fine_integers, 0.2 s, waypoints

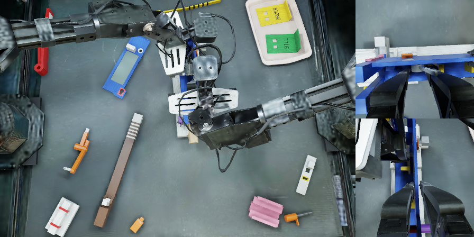R 76 -47 127, 75 4 -66, 4 -100 -1, 5. L 148 -24 104, 2 -41 -91, -100 -6 1, 19. Camera -199 8 874, 24 0 -97, -4 -100 -1
7627,-4725,12669,-28363,-553,-12817,460,14807,-2369,10443,20428,-19297,4342,1877

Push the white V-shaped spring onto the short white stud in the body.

7630,-4701,12669,-28354,-563,-12821,0,14842,-2934,10456,20314,-19304,4333,0
